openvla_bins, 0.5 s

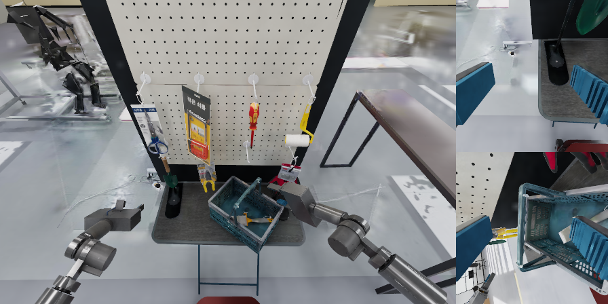R 187 164 767, -49 -8 87, 50 79 35, 74. L -388 222 790, -4 -5 100, 100 2 4, 74. Base. Camera 968, 0 -71 -71

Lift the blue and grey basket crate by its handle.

109 142 120 106 110 156 255 128 128 128 128 128 128 255 128 128 128
